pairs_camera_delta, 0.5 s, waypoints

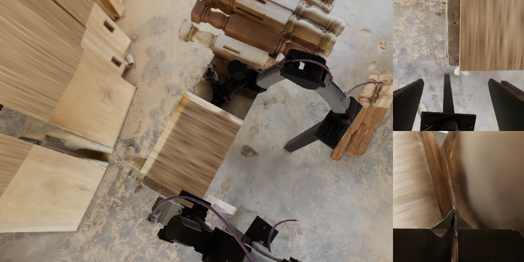R 59 -85 1262, -82 56 13, 24 12 96, 0. L -38 240 908, -49 -21 85, 49 -87 7, 87. Camera 1239, 0 -21 -98

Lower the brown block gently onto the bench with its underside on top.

R: position x=+8 y=-5 z=+8 rotation rx=+3.6 ry=+2.3 rz=-1.3 | L: position x=-3 y=+2 z=+2 rotation rx=-0.4 ry=+0.4 rz=-0.7 grip=+1
